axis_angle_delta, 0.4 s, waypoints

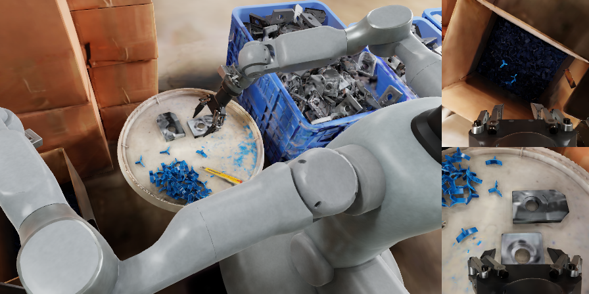R 437 246 16, -8 54 -84, 99 14 -1, 87. L 273 780 46, -2 24 -97, -78 -62 -14, 45. Camera -125 468 811, 48 -28 -83, -31 -94 14

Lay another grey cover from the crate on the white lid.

right position: 0.7 -4.3 6.7; rotation: -0.87 -0.39 0.29 0.2; gripper: 8.8
left position: 0.0 0.0 0.0; rotation: -0.16 0.02 -0.99 0.1; gripper: 4.5
